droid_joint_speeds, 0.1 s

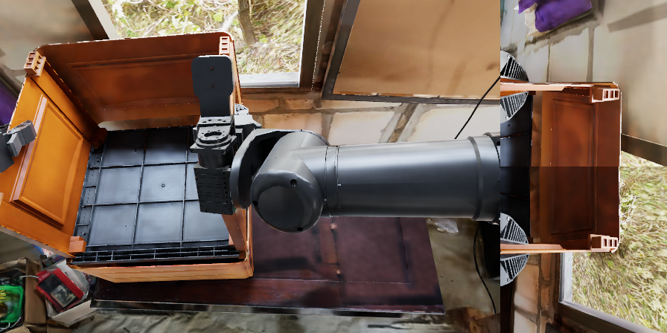R joints 52 -166 -74 -108 -158 -6 -73, 514 81 483, 79 6 -61, 7 -100 0, 9. L joints -144 94 -108 -108 126 64 43, 485 467 477, 79 6 -61, 7 -100 0, 10. Camera 152 1 988, 45 8 -89, 4 -100 -6

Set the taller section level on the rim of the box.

[0.00, 0.00, -0.01, 0.01, -0.01, 0.00, 0.00, 0.58, 0.01, 0.02, -0.01, 0.00, -0.01, -0.02, -0.02, 0.58]
